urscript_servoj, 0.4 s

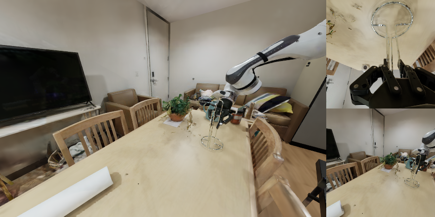R joints -52 45 39 -105 17 122 -125, 582 -30 150, -5 70 -71, -100 -7 0, 34. Camera 366 503 456, 74 -56 -37, -60 -80 -1
servoj([-0.9161, 0.7900, 0.6825, -1.8322, 0.2969, 2.1314, -2.1887])
rq_move(158)

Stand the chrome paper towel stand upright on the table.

servoj([-0.8931, 0.7985, 0.6589, -1.8564, 0.2839, 2.1966, -2.2028])
rq_move(255)
